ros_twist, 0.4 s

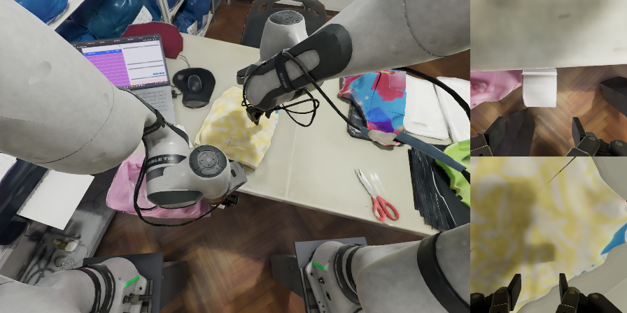R 490 -150 101, -2 -1 -100, 49 -87 -1, 49. L 224 26 10, 0 0 -100, -37 -93 0, 80. Camera 71 -3 717, 41 -6 -91, -7 -100 3

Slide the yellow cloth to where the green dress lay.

right_twist: {linear: {x: 0.000, y: 0.002, z: -0.006}, angular: {x: 0.00, y: 0.00, z: 0.00}}
right_gripper: {position: 0.050}
left_twist: {linear: {x: 0.000, y: 0.000, z: 0.000}, angular: {x: 0.00, y: 0.00, z: 0.00}}
left_gripper: {position: 0.080}
